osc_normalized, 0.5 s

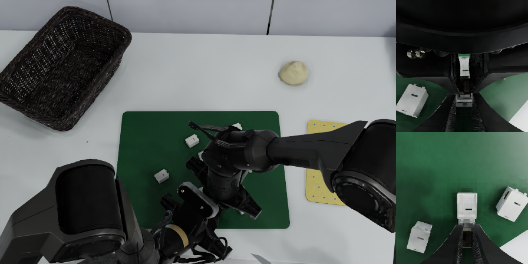R 207 -40 32, 2 -1 -100, -64 -77 -1, 10. L 191 -26 17, 61 -53 -58, -67 -75 -2, 15. Camera -120 -2 866, 50 1 -86, 1 -100 -1

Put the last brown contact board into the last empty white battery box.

[0.041, -0.027, -0.018, 0.000, -0.006, 0.004, 0.46, 0.000, 0.000, 0.000, 0.000, 0.000, 0.000, 0.76]
